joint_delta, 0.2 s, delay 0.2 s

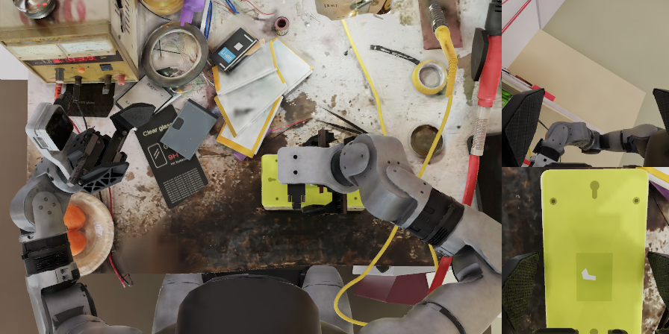R joints -49 -54 48 -21 14 53 58, 233 -77 60, -1 42 -91, 100 0 -1, 81. L joints -19 31 17 7 -75 45 -81, 252 138 273, 16 -71 69, -86 23 45, 81. Camera 101 3 977, 16 0 -99, 1 -100 0

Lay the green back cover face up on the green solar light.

R474423431419553549554501 L500500500500500500500501
